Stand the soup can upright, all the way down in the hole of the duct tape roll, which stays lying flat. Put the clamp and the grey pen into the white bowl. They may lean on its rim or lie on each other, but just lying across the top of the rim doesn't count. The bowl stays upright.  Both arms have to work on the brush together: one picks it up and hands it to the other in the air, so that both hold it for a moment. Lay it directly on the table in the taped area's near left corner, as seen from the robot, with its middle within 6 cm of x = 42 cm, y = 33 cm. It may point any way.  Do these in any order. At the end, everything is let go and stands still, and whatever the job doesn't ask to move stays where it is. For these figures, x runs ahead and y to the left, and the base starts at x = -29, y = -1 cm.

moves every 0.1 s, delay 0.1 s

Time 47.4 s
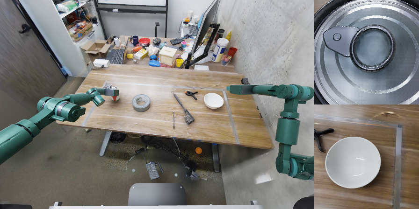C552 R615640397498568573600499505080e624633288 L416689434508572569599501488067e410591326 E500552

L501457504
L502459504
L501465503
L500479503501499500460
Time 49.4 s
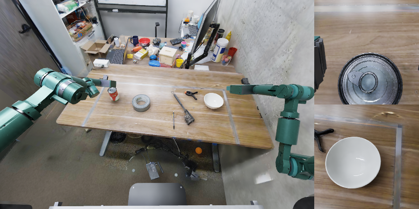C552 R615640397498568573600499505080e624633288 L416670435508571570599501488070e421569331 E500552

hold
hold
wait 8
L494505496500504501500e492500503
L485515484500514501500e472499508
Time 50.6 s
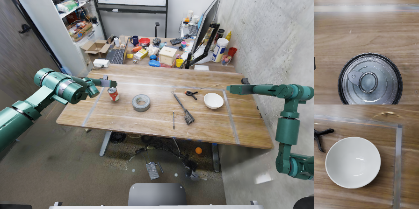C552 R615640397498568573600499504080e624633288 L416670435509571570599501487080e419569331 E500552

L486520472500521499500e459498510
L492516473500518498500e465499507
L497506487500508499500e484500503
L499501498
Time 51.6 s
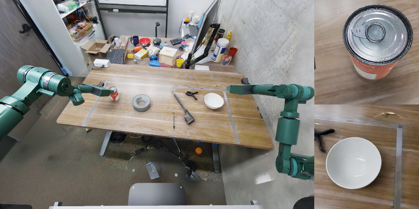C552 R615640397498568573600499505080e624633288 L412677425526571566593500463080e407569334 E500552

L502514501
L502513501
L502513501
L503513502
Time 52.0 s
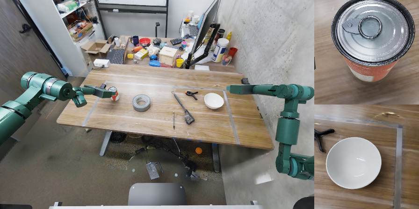C552 R615640397498568573600499505080e624633288 L413682426526571565593500463080e406574333 E500552

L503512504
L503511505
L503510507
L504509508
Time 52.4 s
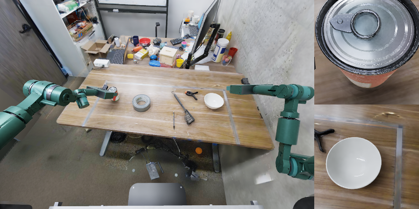C552 R615640397498568573600499505080e624633288 L415687428526571565593500463080e403581331 E500552

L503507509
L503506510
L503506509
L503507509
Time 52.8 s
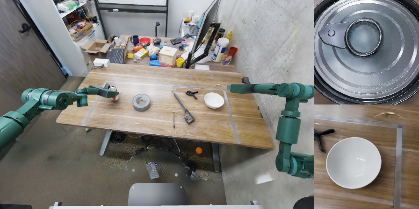C552 R615639397498568573600499505080e625632289 L417688431526571565593500463080e398587329 E500552

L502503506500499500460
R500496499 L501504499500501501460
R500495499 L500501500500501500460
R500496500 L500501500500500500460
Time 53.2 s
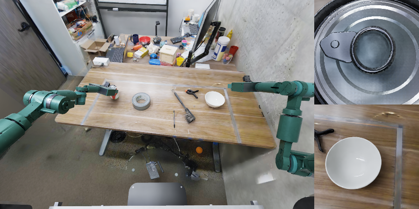C552 R614636392499568574600499503080e621631285 L416685432527571565592500462067e395589327 E500552

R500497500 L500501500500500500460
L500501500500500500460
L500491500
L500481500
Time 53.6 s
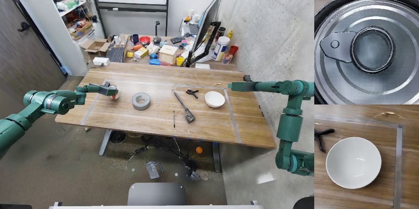C552 R614635392499568573600499503080e621631285 L416685432527571565592501461067e396587328 E500552

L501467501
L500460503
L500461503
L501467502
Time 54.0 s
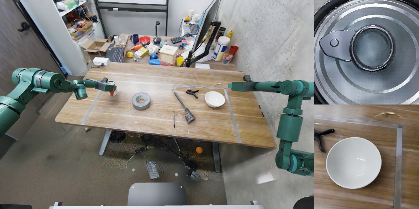C552 R614635392499568573600499503080e621631285 L415673431526572564593500462067e399569333 E500552

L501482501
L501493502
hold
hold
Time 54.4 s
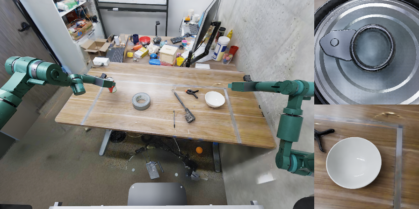C552 R614635392499568573600499503080e621631285 L416666432526572565593500462067e401561334 E500552

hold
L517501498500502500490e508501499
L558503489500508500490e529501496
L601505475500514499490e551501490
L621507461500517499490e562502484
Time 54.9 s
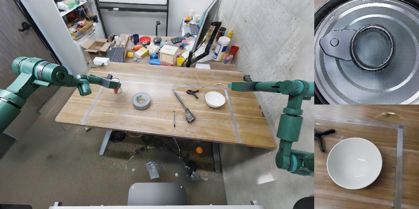C552 R614635392499568573600499503080e621631285 L426666430529572563591501458067e406561334 E500552

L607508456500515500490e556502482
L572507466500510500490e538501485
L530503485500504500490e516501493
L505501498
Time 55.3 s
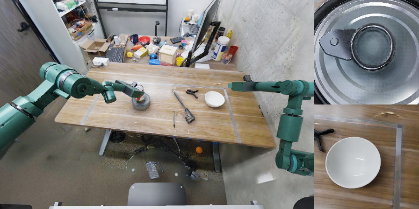C552 R614635391499568573600499502080e621631285 L470669414543571555579500439067e428561327 E500552

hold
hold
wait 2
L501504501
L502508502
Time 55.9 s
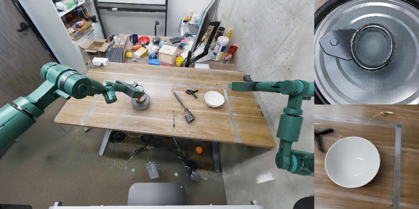C552 R614635392499568573600499503080e621631285 L470670414543571556579500439067e429562327 E500552

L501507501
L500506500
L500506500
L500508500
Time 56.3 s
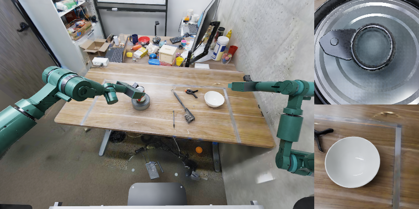C552 R614635392499568573600499503080e621631285 L470672414543571556579501439067e427565327 E500552

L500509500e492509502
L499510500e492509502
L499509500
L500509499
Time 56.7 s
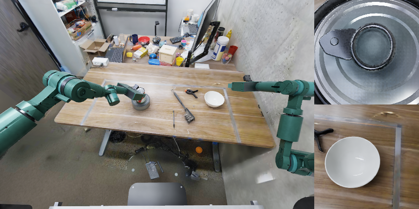C552 R614635392499568573600499503080e621631285 L471676414543571556579500439067e425569327 E500552

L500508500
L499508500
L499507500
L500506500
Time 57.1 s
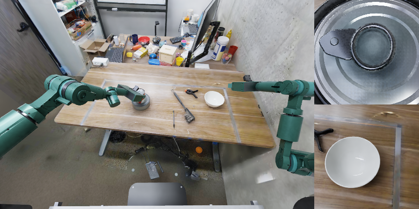C552 R614635392499568573600499503080e621631285 L471679414543571556579501439067e424572327 E500552

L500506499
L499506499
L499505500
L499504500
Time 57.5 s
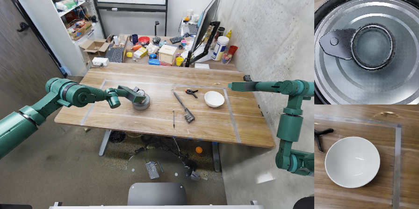C552 R614635392499568573600499503080e621631285 L471681414543571555579500439067e423575326 E500552

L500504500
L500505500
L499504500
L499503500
